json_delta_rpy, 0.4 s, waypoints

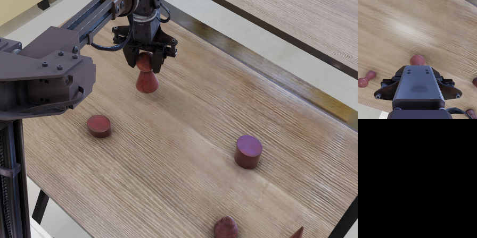R 361 149 91, 0 1 -100, 38 -93 -1, 30. Camera 31 -188 586, 45 37 -81, 63 -78 0

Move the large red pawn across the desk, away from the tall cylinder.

{"arm": {"position": {"x": 1.4, "y": 8.1, "z": -20.4}, "rotation": {"roll": -0.2, "pitch": 0.3, "yaw": 0.4}, "grip": 0.00}}
